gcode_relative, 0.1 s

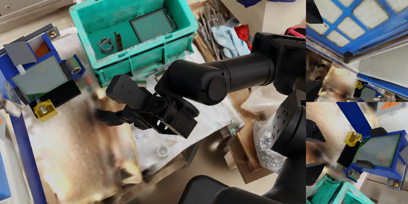R 428 -207 161, 71 2 -71, 4 -100 1, 43. L 265 227 540, 56 -11 -82, -18 -98 1, 108. Camera 178 19 1032, 16 -31 -94, -88 -47 0

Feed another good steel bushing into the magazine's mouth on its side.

T1 G91 G1 X-4.3 Y-0.1 Z-2.6 A0.2 B1.4 C0.5 S43.7
